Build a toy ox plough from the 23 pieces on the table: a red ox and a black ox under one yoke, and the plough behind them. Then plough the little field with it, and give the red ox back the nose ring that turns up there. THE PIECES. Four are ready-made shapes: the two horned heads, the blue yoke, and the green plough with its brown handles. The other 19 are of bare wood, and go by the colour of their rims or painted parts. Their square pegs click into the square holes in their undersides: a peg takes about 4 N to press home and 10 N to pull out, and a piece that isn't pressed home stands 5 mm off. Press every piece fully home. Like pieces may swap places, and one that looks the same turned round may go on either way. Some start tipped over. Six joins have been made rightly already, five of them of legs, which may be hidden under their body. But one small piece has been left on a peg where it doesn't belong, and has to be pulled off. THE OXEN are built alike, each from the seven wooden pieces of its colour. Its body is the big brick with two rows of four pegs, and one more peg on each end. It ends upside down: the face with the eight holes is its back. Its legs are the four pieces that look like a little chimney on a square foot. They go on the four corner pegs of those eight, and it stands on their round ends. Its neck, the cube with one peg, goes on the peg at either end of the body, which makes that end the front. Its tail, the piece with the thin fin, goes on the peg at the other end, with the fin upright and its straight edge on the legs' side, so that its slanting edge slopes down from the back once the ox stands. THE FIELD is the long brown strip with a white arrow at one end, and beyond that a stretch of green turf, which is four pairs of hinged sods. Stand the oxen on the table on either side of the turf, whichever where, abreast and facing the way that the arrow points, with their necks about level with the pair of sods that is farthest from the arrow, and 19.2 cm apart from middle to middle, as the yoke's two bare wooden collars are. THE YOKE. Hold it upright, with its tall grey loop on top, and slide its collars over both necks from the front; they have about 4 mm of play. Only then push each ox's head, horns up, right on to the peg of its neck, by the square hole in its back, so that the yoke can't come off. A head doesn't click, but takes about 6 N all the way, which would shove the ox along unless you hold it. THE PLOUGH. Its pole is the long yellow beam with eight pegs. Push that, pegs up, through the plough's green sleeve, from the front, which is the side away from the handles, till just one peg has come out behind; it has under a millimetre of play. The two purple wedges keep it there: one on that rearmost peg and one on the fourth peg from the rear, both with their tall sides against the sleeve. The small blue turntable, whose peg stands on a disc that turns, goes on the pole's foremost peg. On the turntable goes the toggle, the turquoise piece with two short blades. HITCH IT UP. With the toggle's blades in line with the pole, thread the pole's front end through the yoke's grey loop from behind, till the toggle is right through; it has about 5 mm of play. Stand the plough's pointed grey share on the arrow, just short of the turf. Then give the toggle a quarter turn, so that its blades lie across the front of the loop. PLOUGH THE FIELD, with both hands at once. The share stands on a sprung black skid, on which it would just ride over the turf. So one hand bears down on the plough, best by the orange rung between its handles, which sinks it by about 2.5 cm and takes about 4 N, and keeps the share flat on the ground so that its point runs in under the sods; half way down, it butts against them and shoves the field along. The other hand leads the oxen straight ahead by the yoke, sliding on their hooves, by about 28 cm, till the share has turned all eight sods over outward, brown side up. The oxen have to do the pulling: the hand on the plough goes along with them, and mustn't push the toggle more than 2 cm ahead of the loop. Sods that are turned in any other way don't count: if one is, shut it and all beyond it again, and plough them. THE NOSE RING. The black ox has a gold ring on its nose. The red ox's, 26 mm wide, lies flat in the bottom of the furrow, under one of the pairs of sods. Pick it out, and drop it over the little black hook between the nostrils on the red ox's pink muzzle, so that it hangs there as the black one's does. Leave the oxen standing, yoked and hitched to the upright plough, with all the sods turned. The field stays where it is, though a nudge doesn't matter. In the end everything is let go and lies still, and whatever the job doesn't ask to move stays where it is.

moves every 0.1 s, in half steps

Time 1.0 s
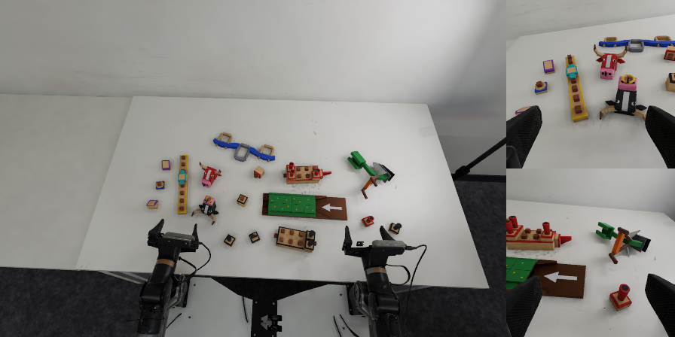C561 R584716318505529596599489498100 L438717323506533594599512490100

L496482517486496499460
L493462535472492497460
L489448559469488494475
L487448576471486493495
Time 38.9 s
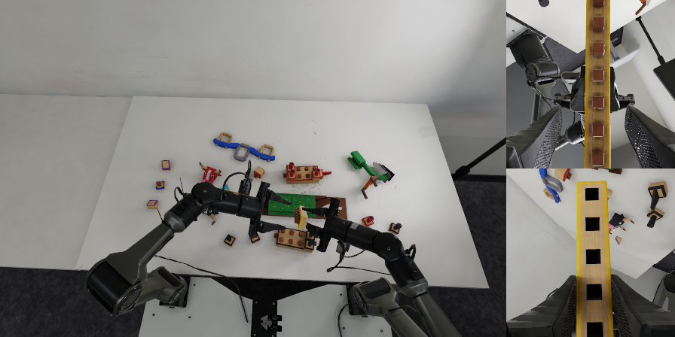C561 R531689319426544551472549417031 L519679317592539492526455586059

R496504493 L505490493496502495500
R496504493 L505490493
R498504494 L505490493
R498504494 L505490493
R498504494 L505490493
R499502496 L506490495
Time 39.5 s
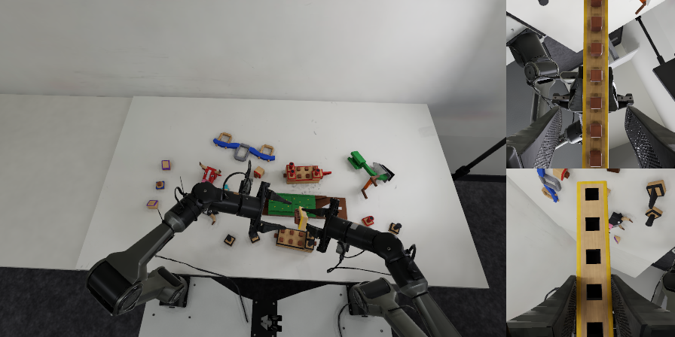C561 R531689318426544550473548417031 L520679317592539492526456586059

R500504497 L503492495
R500504497 L503494495
R500504497 L502496496
R499504496 L502496496
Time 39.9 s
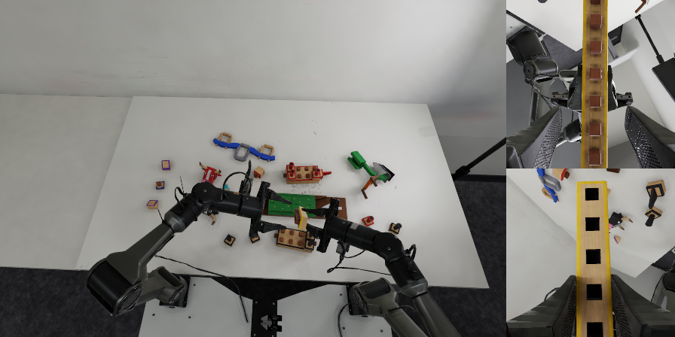C561 R531689318425544550473548417031 L520679317592538492525456586059

R500504497 L502496496
R500504497 L502496496
R499504496 L502496496
R500504497 L502496496
R500504497 L502496496
R499504496 L502498496
R499504496 L502498496
R500504497 L502498496
R499504498 L500498497
R499504498
R500504497
R500502497 L514500498
R499504496 L529504497
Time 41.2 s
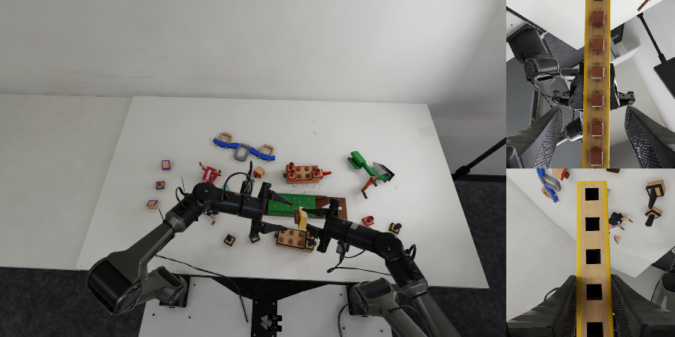C561 R531689318425544550473548416031 L521679316592538490527457586059

R500504497 L536506499502500499500
R500504497 L534504506
R499504498 L528502508506498498500
R499504498 L518500506
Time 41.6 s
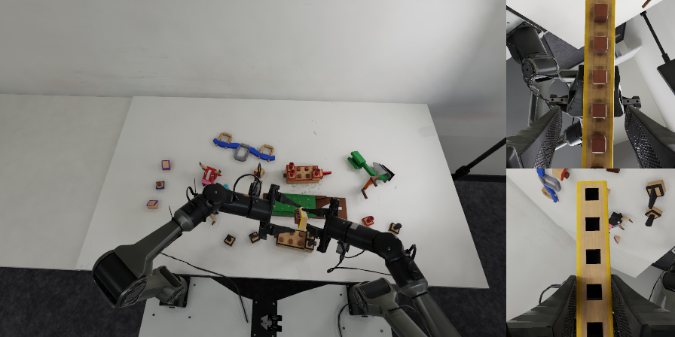C561 R531689318425544550473548416031 L526680315592538490527457586059

R499504496 L515500506
R499502496 L515500506
R500502497 L517502504
R499504498 L518502506
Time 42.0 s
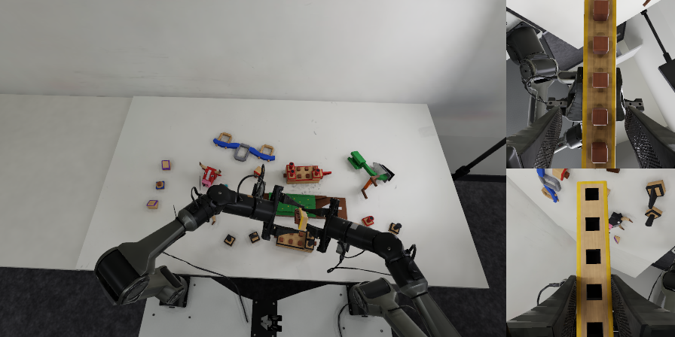C561 R531689318425544550473548416031 L529681315592538490527456586059

R499504498 L517500504
R500504497 L511498507
L505496506
R499502496 L502496506
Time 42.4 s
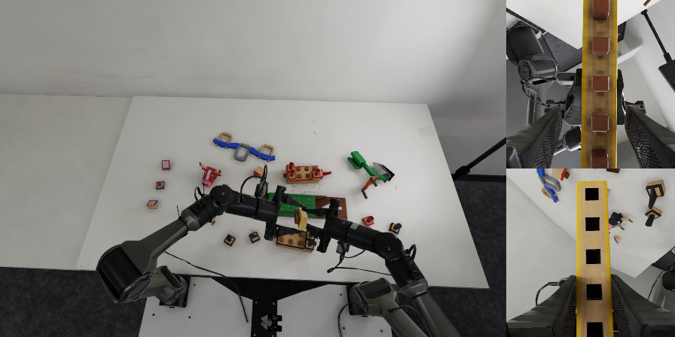C561 R531689318425544550473548416031 L530682315592537490527456586059

R500504497 L502496506
R499504498 L502496506
R499504498 L502496506
R500504497 L502496506
R499502496 L502496506
R499502496 L501496504
R500504497
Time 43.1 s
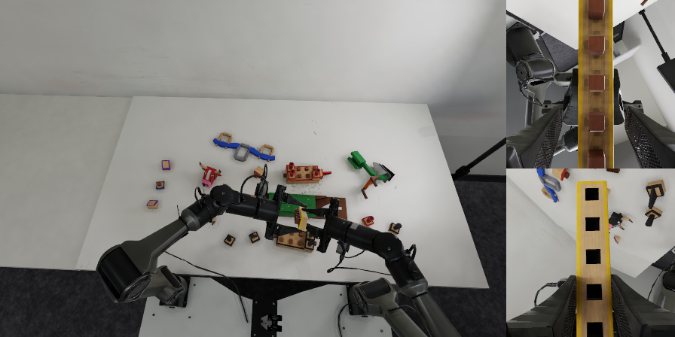C561 R531689318425544550473548416031 L530681316592537491526455585059

R499504498
R499504498
R500504497
R500502497 L500500500500500500460
R499502496 L500500500500500500460
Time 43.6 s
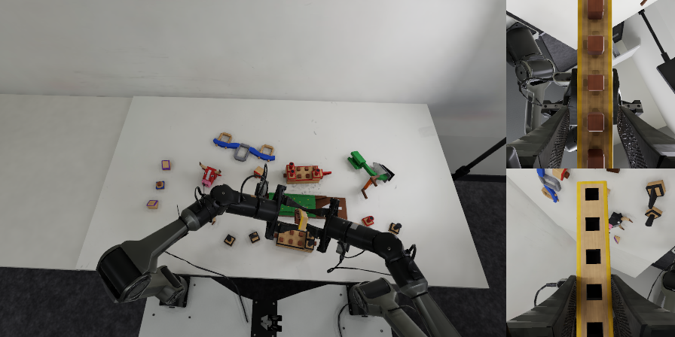C561 R531689318425544550473548416031 L530681316592537491526455585038

R499504496 L500500500500500500460
R499504498 L500500500500500500470
R499504498 L500500500500500500470
L500500500500500500470
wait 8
R502502499500500500530
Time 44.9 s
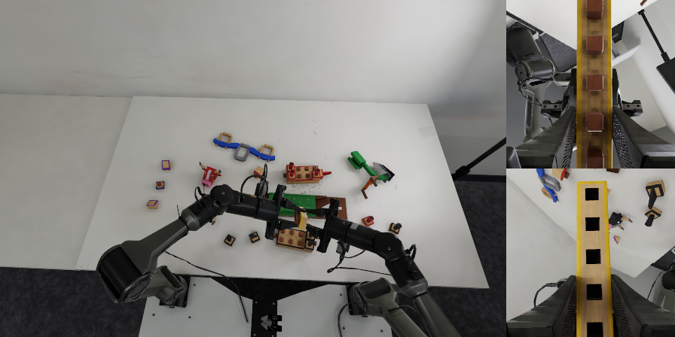C561 R531689318425544550473548416034 L530681316592537491526455585031

R502502499500500500530
R500502500500500500524
R500502500502498499505
hold
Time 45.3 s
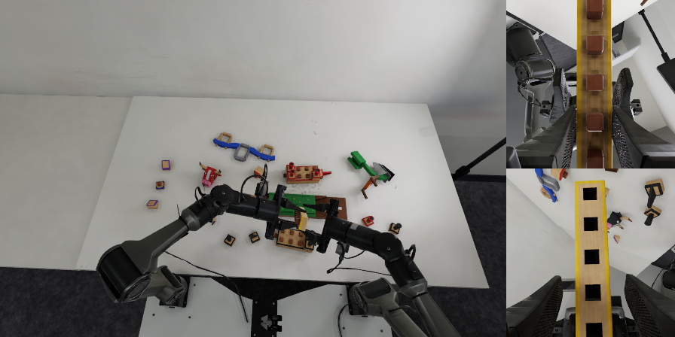C561 R531689318425544549472547416060 L530681316592537491526455585031

hold
hold
hold
hold
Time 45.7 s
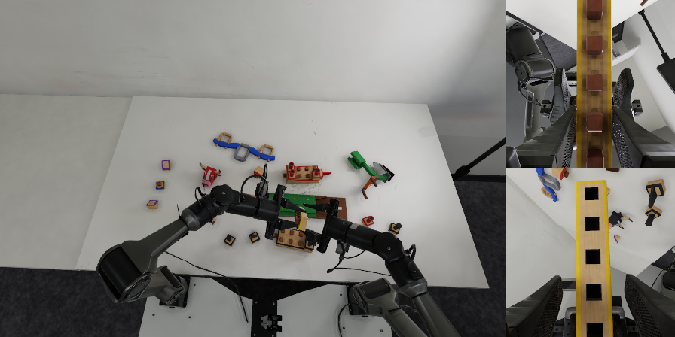C561 R531689318425544550473548417060 L530681316592537491526455585031

hold
hold
hold
R517490489
R532480479
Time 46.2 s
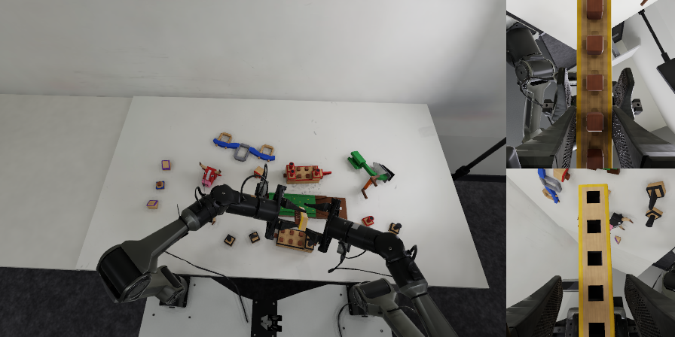C561 R533689318426544550472547417060 L530681316592537491526455585031

R525482480 L482480507514496498490
R511488485 L465460511529494497490
R502490493 L452474532541492502490
R503492500 L447500552546490511490
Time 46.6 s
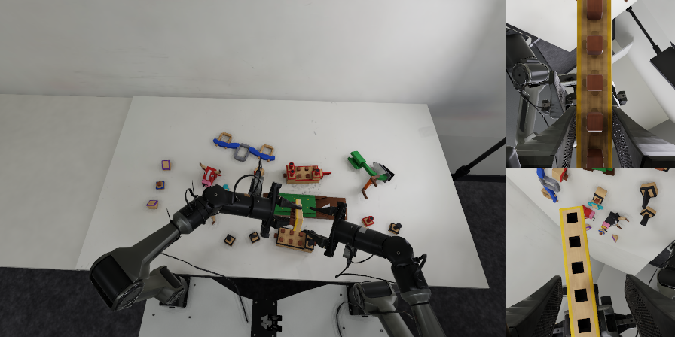C561 R535688315425544549473547416060 L526676318593537498524443579031

R501492502 L448530566543490521490
R501490502 L448546569537490526490
R498490501 L458542556529492523490
R498492501 L457544554528492524490
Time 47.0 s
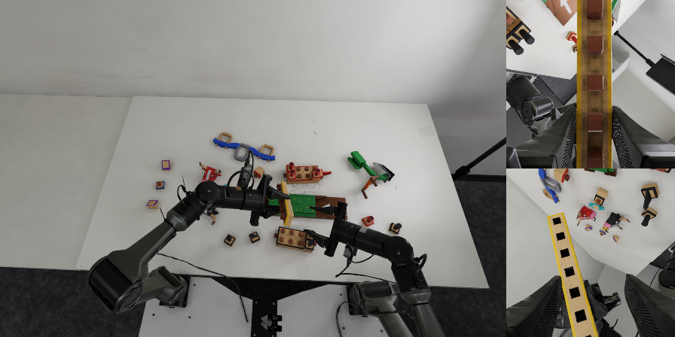C561 R535688315425544550473548416060 L519681328588546510528432568031

R498490501 L453550560527492527490
R500492500 L454550557525492524490
R500492500 L450552559525494526490
R500492500 L446554560524494529490
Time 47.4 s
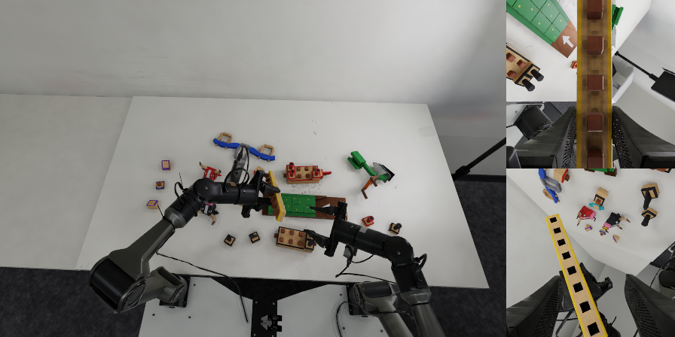C561 R535688315425544550473548416060 L512687336582554520534427559031

R498492501 L448552556523494528490
R498490501 L442550556521494529490
R500492500 L438552557523496531490
R500492500 L440550553520496530490
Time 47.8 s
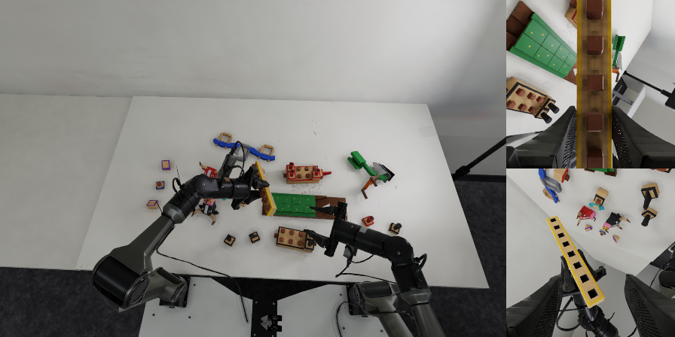C561 R535688315425544550473548416060 L504694345573562528544426551031

R500492500 L436550551521498532490
R498492501 L431550552521498532490
R498492501 L432546549521498532490
R498492501 L429546549520498533490
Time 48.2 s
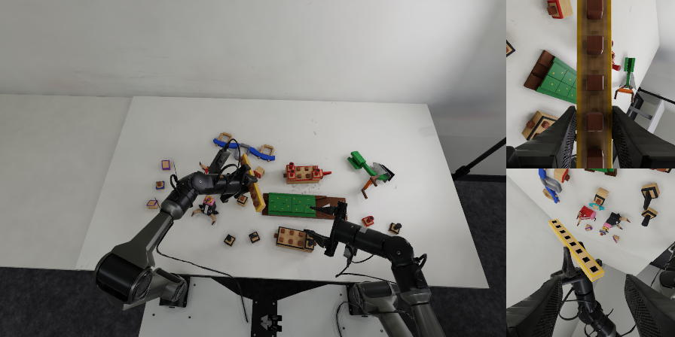C561 R535688315425544550473548416060 L495700352562569536555428543031

R500492500 L425544547518500534490
R500492500 L426542543517500533490
R499492498 L422542541515502534490
R498492501 L418542542517502536490
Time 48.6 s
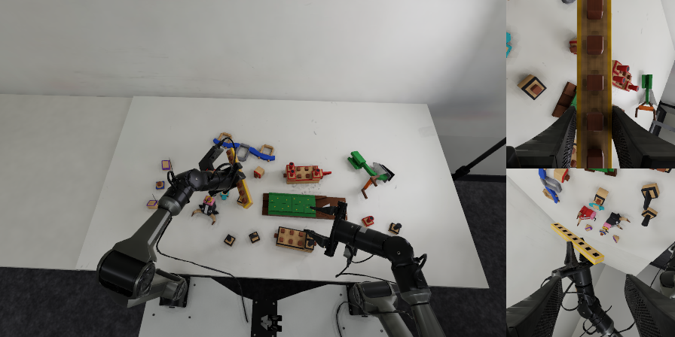C561 R535688315425544550473548416060 L484705359551575542566435536031

R498492501 L421538540515502534490
R498492501 L419538536514502535490
R500492500 L414536535515504537490
R500492500 L417534532514504535490
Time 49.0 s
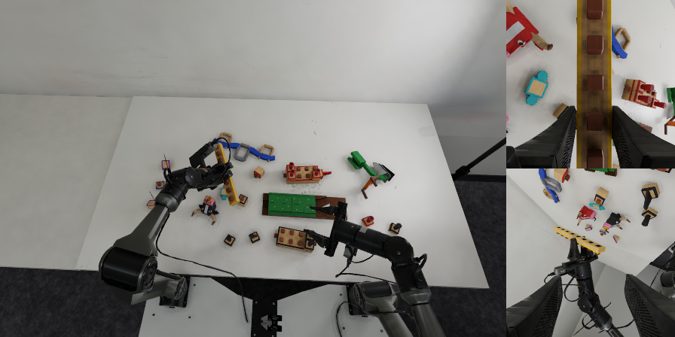C561 R535687315425544550473548417060 L474710364540579546576443531031

R500492500 L413534530512504537490
R498492501 L409534529511506538490
R500494500 L414532525508506535490
R500494500 L413530523507506536490
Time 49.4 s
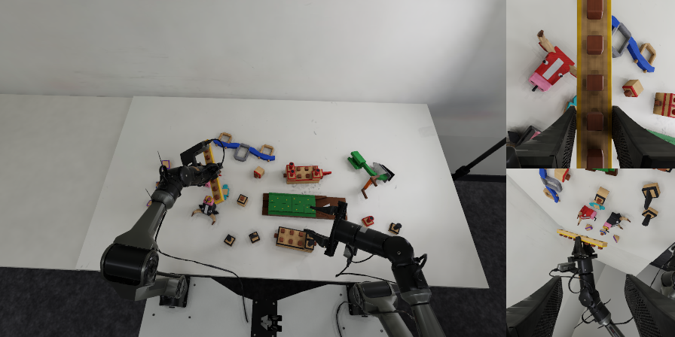C561 R535687315425544550472548417060 L460715368526583550587458525031

R500494500 L410530520508508538490
R500494500 L414528519507508536490
R500494500 L412530516505508537490
R500494500 L408532514502510537490
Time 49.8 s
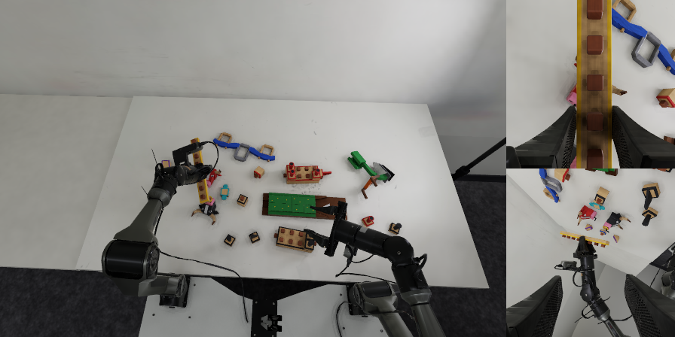C561 R535687315425544550473548417060 L448719371513585551594474520031

R500494500 L412532510501510536490
R500494500 L415540508497510534490
L417548504493512532490
L422552503491512530490
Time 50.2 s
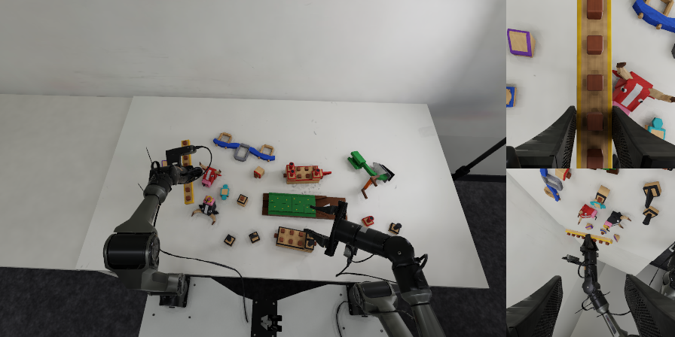C561 R535686315425544550473549417060 L436726373502587549598490514031

L438560497489510525490
L454560494488506517490
L465558493487504513490
L472550495491504510490
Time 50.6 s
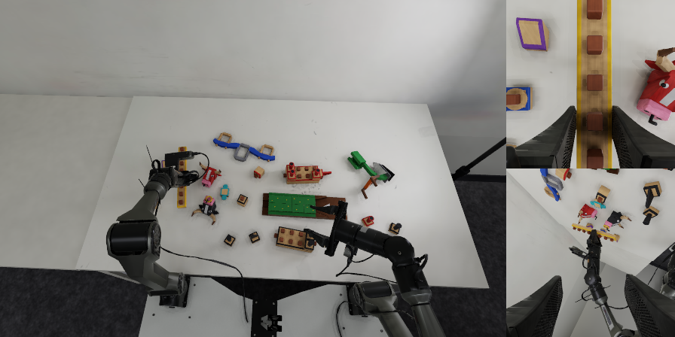C561 R535686315425543550473549417060 L430734372497590543599498511031

L479532497494504508490
L485526497498502507490
L487524497
L487526497
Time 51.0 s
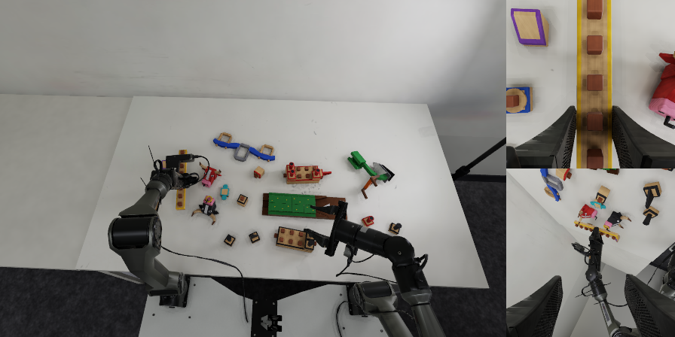C561 R535686315425544550473549417060 L428739372495591541600502509031

L490524498
L490524498
L490522498
L490522498
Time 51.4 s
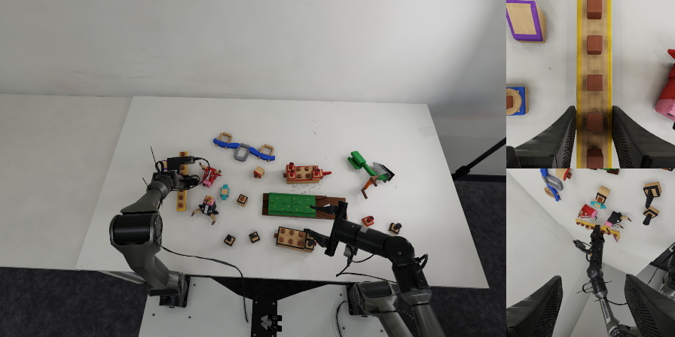C561 R535686315425544550473549417060 L428742372495591541600502509031

L493518498
L492512496
L492508496
L492506496
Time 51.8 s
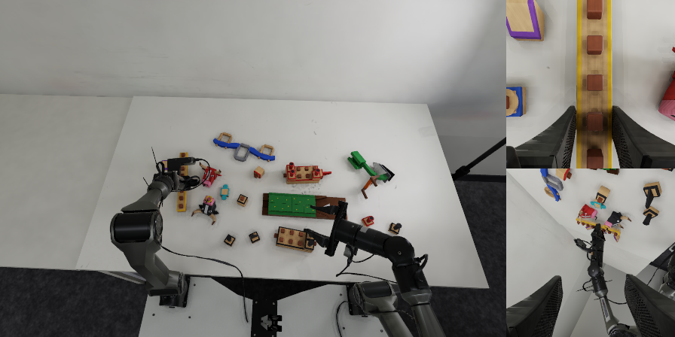C561 R535686315425544550473549417060 L428744372494591541600502509031

L493504498
L492504496
L492504496
L492506496
L492504496
L492504496
L492504496
L492504496
L492504496
L493504498
L496504498
hold
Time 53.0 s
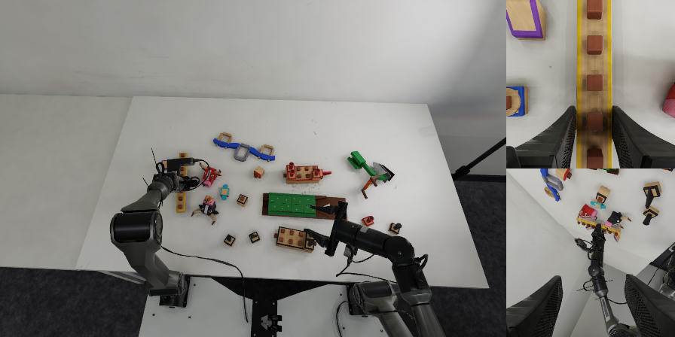C561 R535686315425544550473549417060 L427744371494591541600503509031

hold
hold
hold
L498506501
L498512501
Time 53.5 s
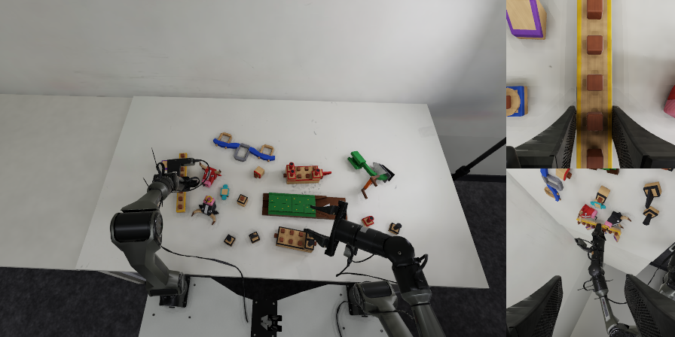C561 R535686315425544550473549417060 L427745371494591541600503509031

L500516500500500497490
L500518500
L500518500
L501512502
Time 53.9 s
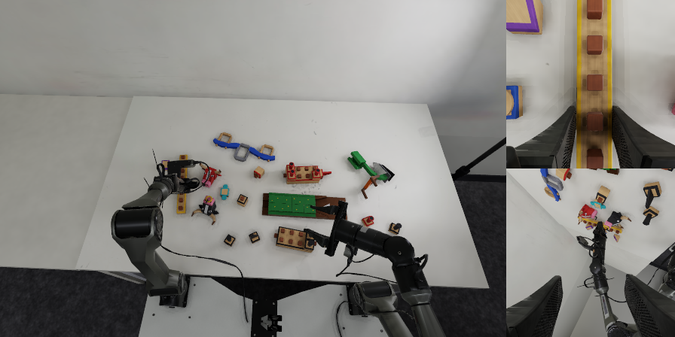C561 R535686315425544550473549417060 L427748371494591541600502509031

L501506502502500499530
L500502500502500499530
L502502499500500500524
L500502497499500498505
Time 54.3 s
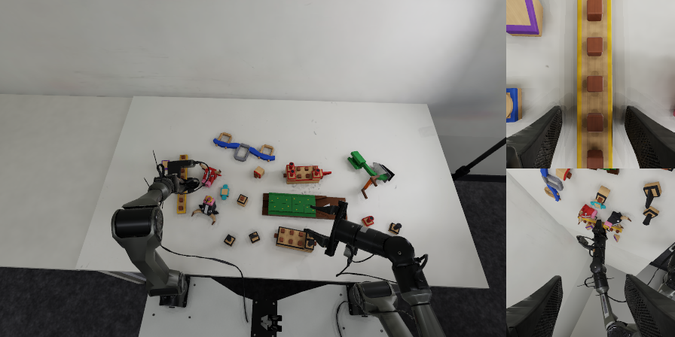C561 R535686315425544550473549417060 L427748372494590542600502509060

L502502496
hold
L503502497
hold
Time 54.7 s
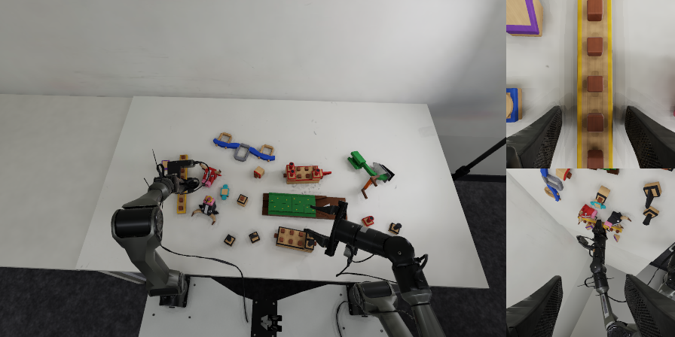C561 R535686315425544550473549417060 L427748372494590542600502509060

L503502497
L502502496
L503502497
L503502497
L502502496
L502502496
L503502497
L503502497
L502502496
L502502496
L503502497
L503502497
L503476487
L502452477
L491442495494500499500
L477444516492498499500
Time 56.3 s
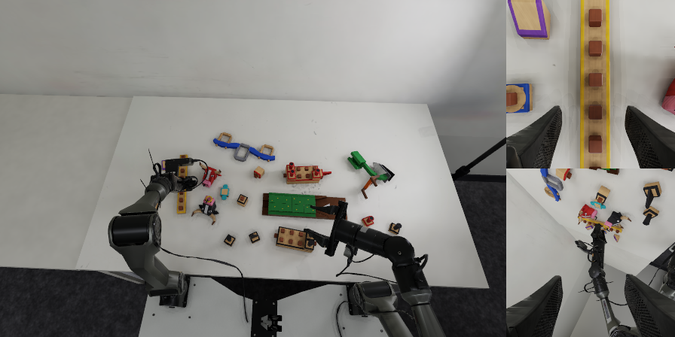C561 R535686315425544550473549417060 L427743370495591542600502509060

L464456541490500500500
L455466555488502502500
L454480557486504502500
L455488553486504499500
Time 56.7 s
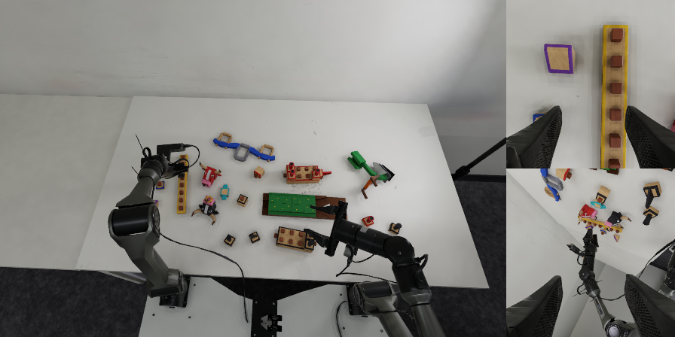C561 R535686315425544550473549417060 L418736381494593537599503510060

L457490546487506497500
L461492538489506499500
L472492531490504498500
L484496521492504496500
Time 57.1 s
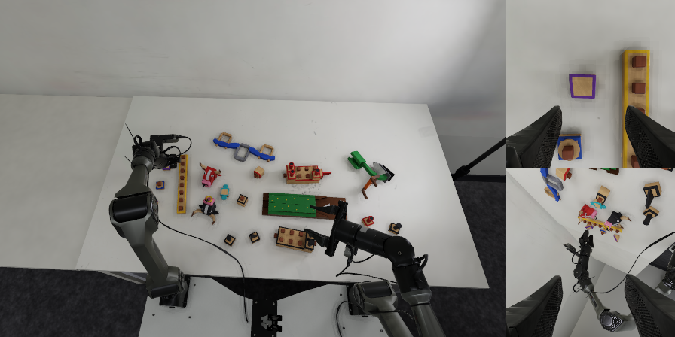C561 R535686315425544550473549417060 L411735389494594533600504508060

L489500515493504495500
L492504512493504495500
L492504512496502495500
L493504511496502495500
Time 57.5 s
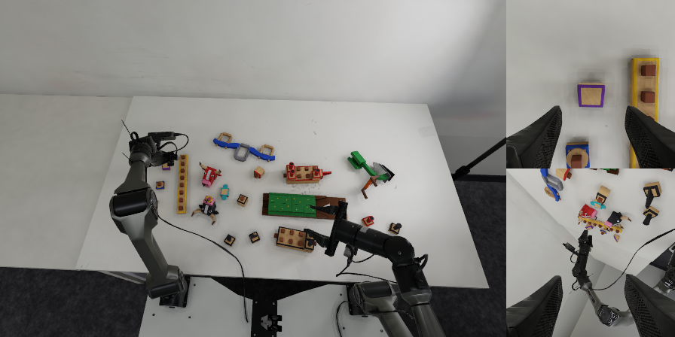C561 R535686315425544550473549417060 L409736391495595531600503507060

L496502511
L496502511
L496502511496502495500
L498502507
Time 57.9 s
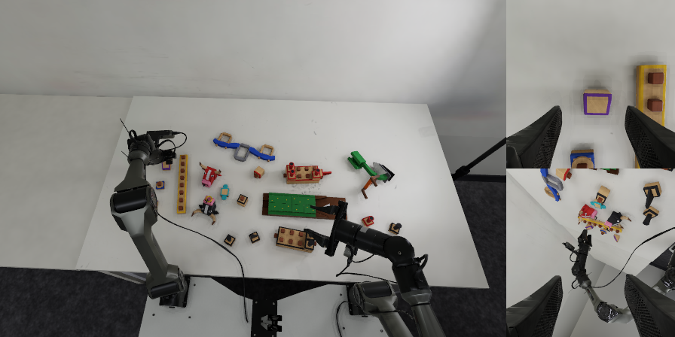C561 R535686315425544550473549417060 L407737393495595530600503507060

hold
L506498501
L507496499
L507496499
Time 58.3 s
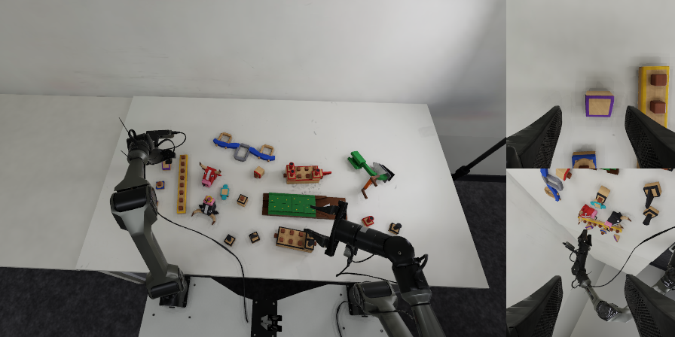C561 R535686315425544550473549417060 L406737394496595529600503507060

L507496499
L507496499
L507496499
L507496499
L507496499
L506498498
hold
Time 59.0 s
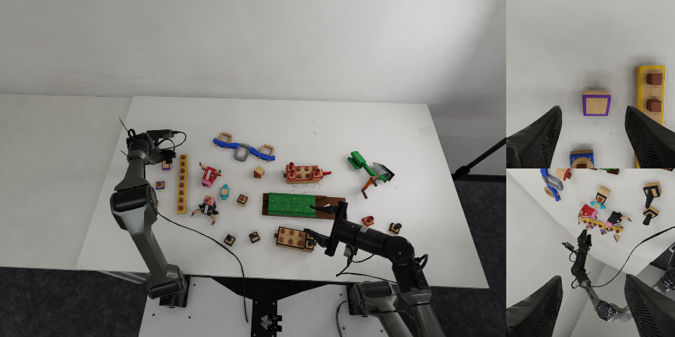C561 R535686315425544550473549417060 L407737394497596529600501506060

hold
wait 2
L503514495503502500500
L505528491506502501500
L502524493
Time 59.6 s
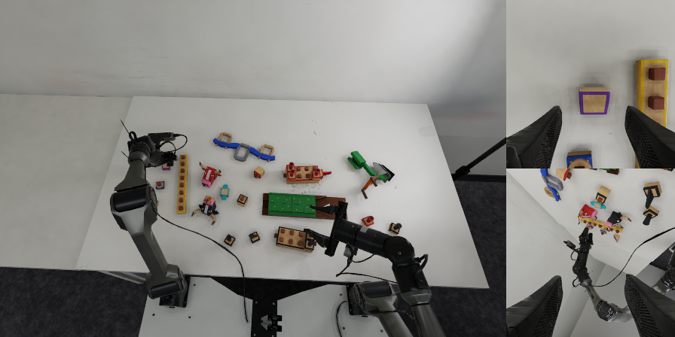C561 R535686315425544550473549417060 L408741392498596529600501505060

L500520500507500502500
L498516507507500502500
L499518508507500502500
L499518508
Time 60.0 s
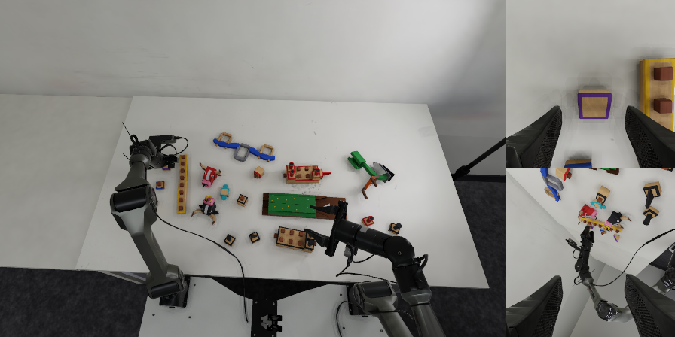C561 R535686315425544550473549417060 L408743392497595532600501505060

L501520507
L501522507
L501522507
L501522507
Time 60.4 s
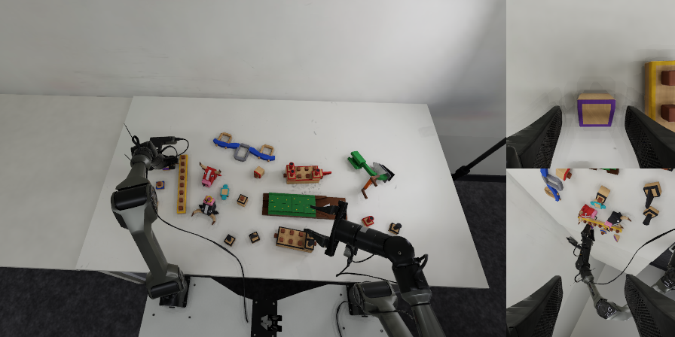C561 R535686315425544550473549417060 L408746393497595532600501505060

L502516506
L501510504
L503504503
L503504503
L503504503
L501504502
L501504502
L501504502
L501504502
